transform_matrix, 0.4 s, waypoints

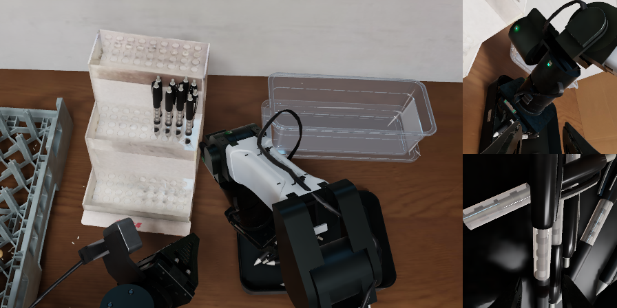R 359 -167 23, -21 -39 -90, -74 -54 40, 26. L 287 -19 196, 84 -49 -24, -7 -53 85, 28. Camera 2 -7 879, 53 -10 -84, -4 -100 9
right matrix: 0.637 -0.742 -0.210 0.359 -0.751 -0.535 -0.387 -0.167 0.174 0.405 -0.898 0.023; gripper: 0.026
left matrix: 0.539 -0.070 0.839 0.287 0.694 -0.527 -0.490 -0.019 0.477 0.847 -0.236 0.196; gripper: 0.028

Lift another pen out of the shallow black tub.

right matrix: 0.640 -0.737 -0.219 0.357 -0.750 -0.536 -0.388 -0.168 0.169 0.413 -0.895 0.021; gripper: 0.000
left matrix: 0.331 0.196 0.923 0.271 0.941 0.009 -0.339 -0.044 -0.074 0.981 -0.181 0.166
